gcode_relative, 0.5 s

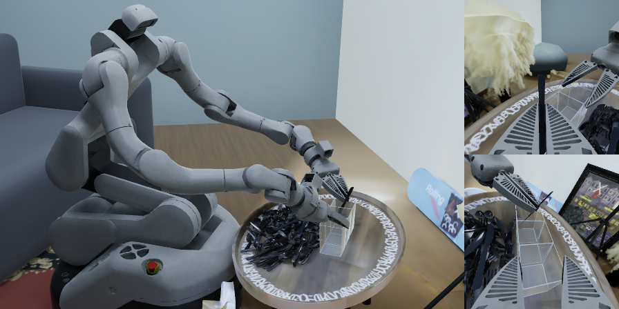R 643 42 98, 37 69 -62, 93 -29 23, 81. L 655 183 130, 62 -70 -35, -75 -66 -2, 9. Base. Camera 839 -1507 889, -31 89 -34, 95 33 0

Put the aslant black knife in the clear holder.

T1 G91 G1 X0.0 Y0.0 Z0.0 A0.0 B0.0 C0.0 S77.0
T2 G91 G1 X-2.6 Y0.1 Z-15.2 A0.0 B-0.3 C-0.1 S21.0
